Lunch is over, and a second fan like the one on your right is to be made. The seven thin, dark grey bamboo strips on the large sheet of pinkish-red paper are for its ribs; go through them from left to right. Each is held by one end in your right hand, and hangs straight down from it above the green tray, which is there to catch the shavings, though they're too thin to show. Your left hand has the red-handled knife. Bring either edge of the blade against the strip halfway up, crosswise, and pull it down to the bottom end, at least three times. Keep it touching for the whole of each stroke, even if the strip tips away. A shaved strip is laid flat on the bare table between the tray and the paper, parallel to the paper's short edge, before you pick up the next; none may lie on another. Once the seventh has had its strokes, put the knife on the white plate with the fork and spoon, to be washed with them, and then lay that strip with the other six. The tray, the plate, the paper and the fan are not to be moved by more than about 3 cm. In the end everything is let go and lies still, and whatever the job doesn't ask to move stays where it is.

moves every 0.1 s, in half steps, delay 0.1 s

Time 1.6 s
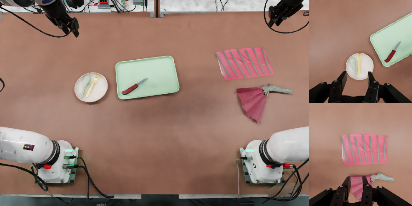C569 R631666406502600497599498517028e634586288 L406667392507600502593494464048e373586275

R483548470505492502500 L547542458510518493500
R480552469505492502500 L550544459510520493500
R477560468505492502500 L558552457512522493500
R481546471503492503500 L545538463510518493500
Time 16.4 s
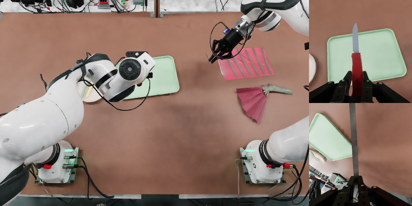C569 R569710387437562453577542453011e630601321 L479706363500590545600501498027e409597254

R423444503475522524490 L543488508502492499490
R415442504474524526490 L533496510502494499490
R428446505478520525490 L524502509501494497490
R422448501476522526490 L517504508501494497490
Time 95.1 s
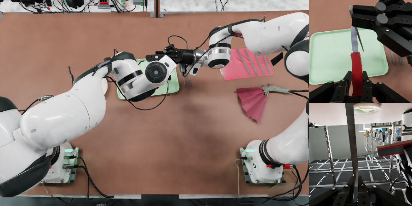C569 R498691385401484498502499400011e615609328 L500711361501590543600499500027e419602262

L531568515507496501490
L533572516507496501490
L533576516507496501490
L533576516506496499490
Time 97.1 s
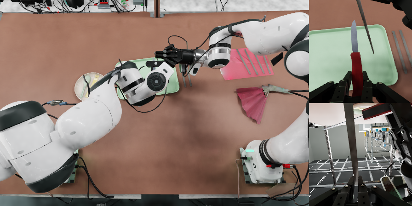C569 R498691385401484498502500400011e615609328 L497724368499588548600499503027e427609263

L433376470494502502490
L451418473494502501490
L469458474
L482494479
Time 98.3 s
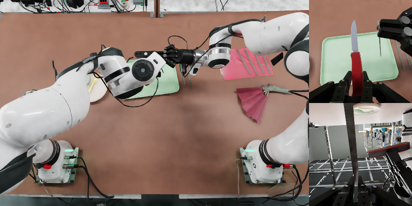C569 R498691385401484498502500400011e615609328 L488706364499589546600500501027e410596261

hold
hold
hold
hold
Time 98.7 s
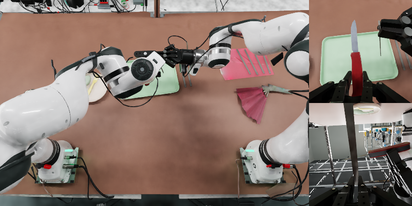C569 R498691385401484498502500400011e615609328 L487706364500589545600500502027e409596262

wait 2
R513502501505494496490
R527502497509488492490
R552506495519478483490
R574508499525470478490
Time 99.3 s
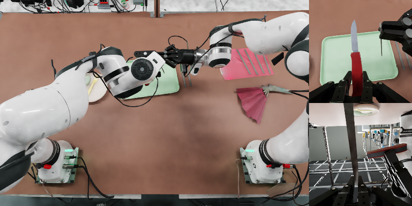C569 R500692384401487494506502400011e616609328 L487706364500589545600500502027e409596262

R583510501529466476490
R586510502531464476490
R581514500529462476490
R577520497529460476490
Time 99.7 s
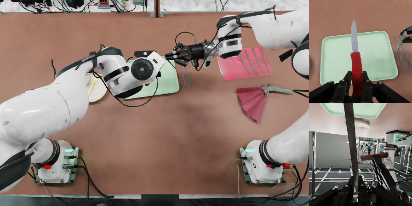C569 R513694383403502477523515404011e619606326 L487706364500589545600500502027e409596262

R575526496529460476490
R575530496529460476490
R573536497529460476490
R574540499529460476490
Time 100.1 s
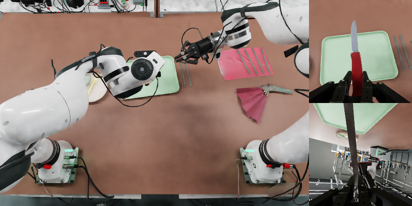C569 R525698381410520461543525413011e621605325 L487706364500589545600500502027e409596262

R571544497529458476490
R571548497531458476490
R566554497532456477490
R562560497532456477490
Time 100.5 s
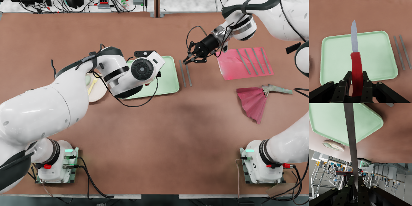C569 R537704381423539450562528427011e622605325 L487706364500589545600500502027e409596262

R557566495532454477490
R556572498532454477490
R550580500533454475490
R548586505533456475490
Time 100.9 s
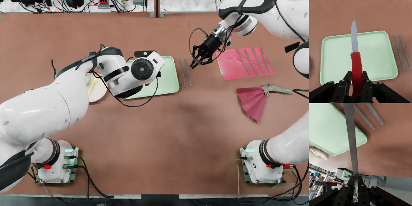C569 R546712379440556443579529446011e620605325 L487706364500589545600500502027e409596262

R543592508533456475490
R540594507533456475490
R536598508533454475490
R533602505531454476490
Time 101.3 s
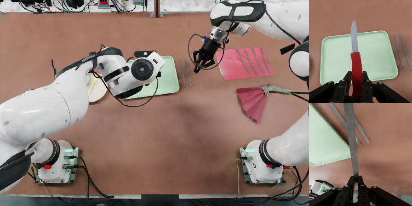C569 R553722379461573444591524467011e617605324 L488706364500589545600500502027e409596262

R532606503531454476490
R529608502528454475490
R527608501528454475490
R522602501526458475490
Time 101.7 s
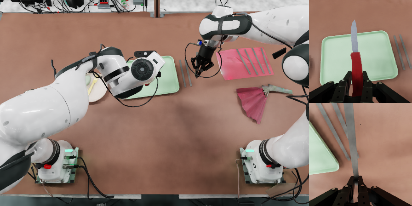C569 R557735379482586452598514489011e612606323 L488706364500589545600500502027e409596262

R519584503521466482490
R514572503513474485490
R516564506509480490490
R517558508507484491490
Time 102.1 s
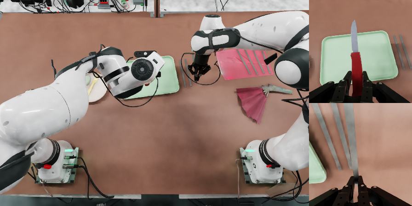C569 R558744378496591460600506504011e607608323 L488706364500589545600500502027e409596262

R515556509505486491490
R513552505503488492490
R511548504504488494490
R511546504504488494490
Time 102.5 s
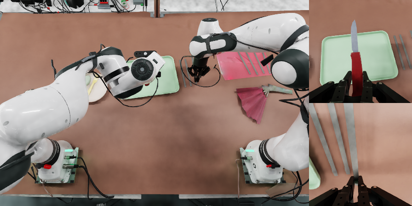C569 R559749379500593462600503508011e606609324 L487706364500589545600500502027e409596262

R511544504504488494490
R511544504501488493490
R511538504501490493490
R509534505500492496490
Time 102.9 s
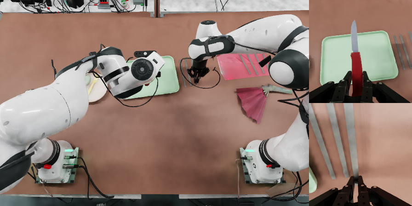C569 R560752379502593464599502510011e605610324 L487706364499589545600500502027e409596262

R509530505500492496490
R509526505500492496490
R509524505500492496490
R509524505500492496490
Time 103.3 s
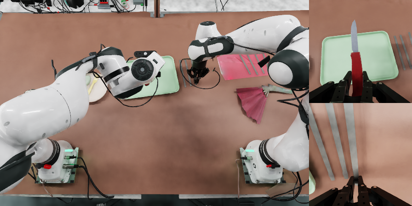C569 R560753379502593464599502510011e604611325 L487706364499589545600500502027e410596261

R507524506498494496490
R502518506
R499510507
R497502508
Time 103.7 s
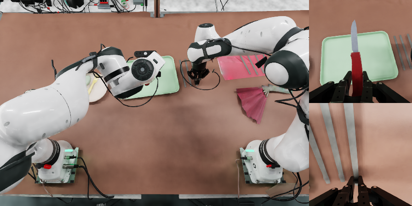C569 R561756378505593464599500513011e603612325 L488706364499589546600500502027e410596261

R496496506
R499494503
R501494497
R502494495
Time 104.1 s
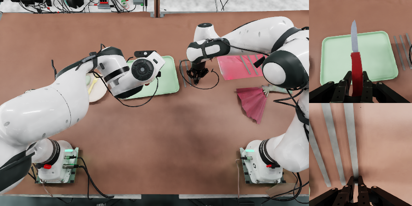C569 R560756380505593464599500513011e603613326 L487706364499589546600500502027e410596261

R503496492
R502496495
R503496497
R501496497
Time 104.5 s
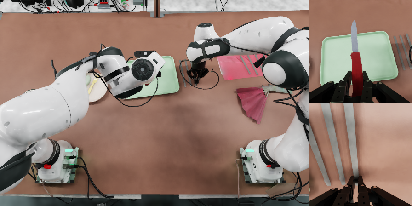C569 R561756379505593464599500513011e603613326 L488706364499589546600500502027e410596261

R502496499
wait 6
R499498498501500502514
R499498498501500502513
R501500497500500500513
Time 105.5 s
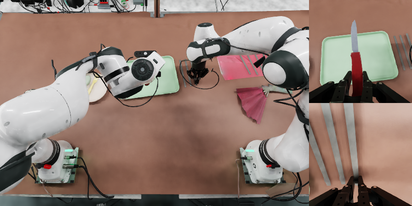C569 R561756380505593464599500513015e603613326 L488706364499589546600500502027e410596261

R501502497500500500505
R503492497
R506480498
R524460500503498501500
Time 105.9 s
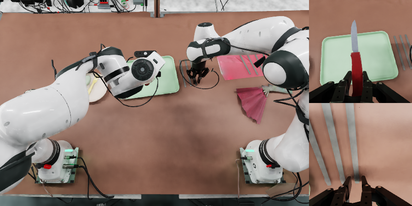C569 R561755380505593464599500513025e603612326 L488706364499589545600500502027e410596261

R544444505507498501500
R570444506510496502500
R589448505512496502500
R598458505512496502500
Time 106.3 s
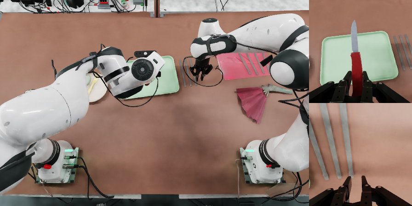C569 R566749382505594466599500514025e606608323 L488706364499589545600500502027e410596261

R573474503510496502500
R570486505512496503500
R573494507514494503500
R584496512514494503500
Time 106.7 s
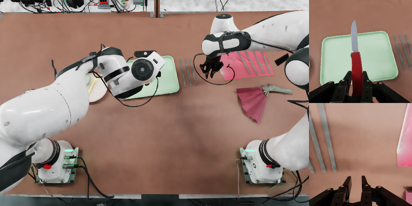C569 R578744383504595469599501516025e612602319 L488706364499589545600500502027e410596261

R571496508512496503500
R576494510512496503500
R580494513514496503500
R588496516516494502500
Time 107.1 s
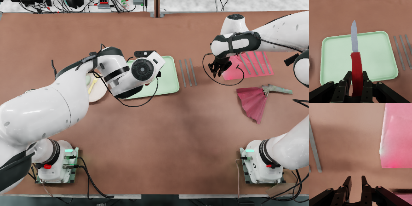C569 R590743385504596474598501518025e616600316 L488706364499589545600500502027e410596261

R573498512514496503500
R575498511514496503500
R577500512514496503500
R587502514514494503500
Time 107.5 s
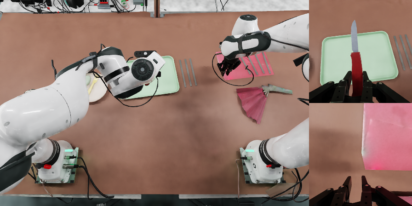C569 R602743387503598479598501520025e620597314 L487706364499589545600500502027e410596261

R573502512512496502500
R575502513514496503500
R577504517514496503500
R586504517516494502500
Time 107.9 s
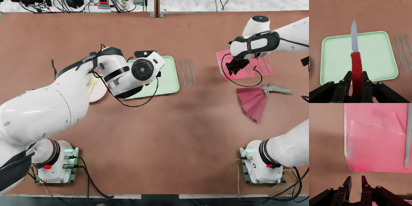C569 R614743389502599483598501522025e624596313 L487706364499589545600500502027e410596261

R572502515513496501500
R575504513513496501500
R578506514514494503500
R583508516516494502500
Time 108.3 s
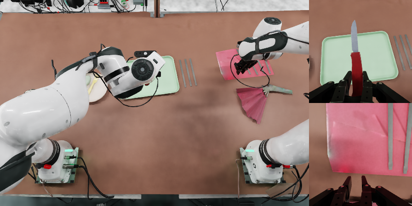C569 R626745391502599488597501524025e627596313 L487706364499589545600500502027e410596261

R572508515513496501500
R565508513512498502500
R551510513510498502500
R543512514510498502500
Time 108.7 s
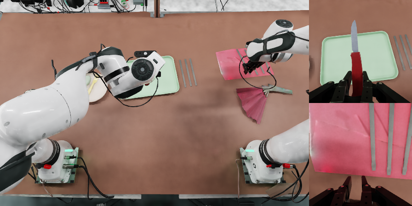C569 R637746392501600493596500527025e631596314 L487706364499589545600500502027e410596261

R537512514510498502500
R530514513510500502500
R525514513508500503500
R516514511506502504500
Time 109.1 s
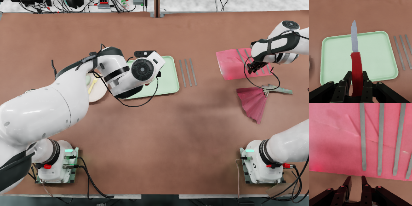C569 R644746393502600496596500529025e633596314 L487706364499589545600500502027e410596261

R514516511506502504500
R513518514506502504500
R515520513508502503500
R515520515508502503500
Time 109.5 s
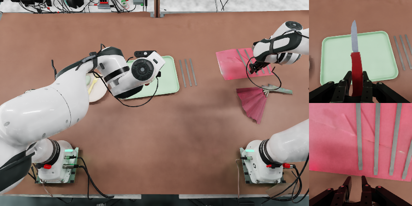C569 R646746393501600497595500530025e633596314 L487706364499589545600500502027e410596261

R510520513505504502500
R506518513505504502500
R501516513
R499516513
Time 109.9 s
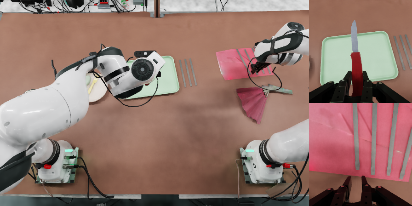C569 R648747393501600498595500530025e634596314 L487706364499589545600500502027e410596261

R499516513
R498516512
R500516509
R499512507
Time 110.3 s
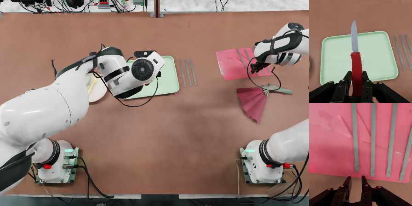C569 R648747394500600499596500529025e634596315 L487706364499589545600500502027e410596261

R498506505
R496500506
R496496506
R496494506
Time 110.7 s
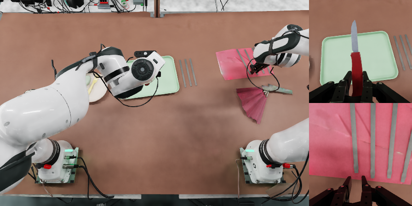C569 R648749394500600500596500528025e634597316 L487706364499589545600500502027e410596261

R497494503
R499496503
hold
hold
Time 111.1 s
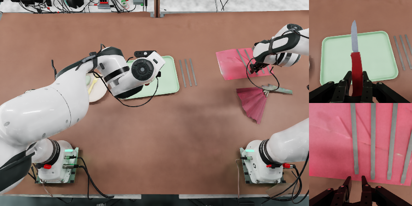C569 R648749395500600500596500528025e634597316 L487706364499589545600500502027e410596261

hold
hold
hold
hold
R498498496
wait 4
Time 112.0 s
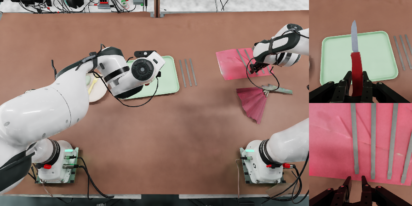C569 R648749395500600500596500528025e634597316 L488706364499589545600500502027e410596261

hold
R498506505
R497514512
R493524518
R494532522499500498500
R497538523
R499540522
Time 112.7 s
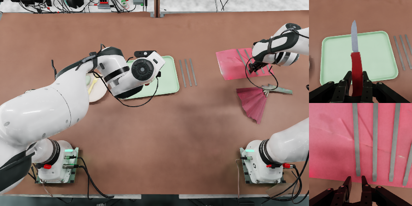C569 R646750396500600500596500529025e633598317 L488706364499589545600500502027e410596261

R502538519
R503536516
R504536514
R503530512
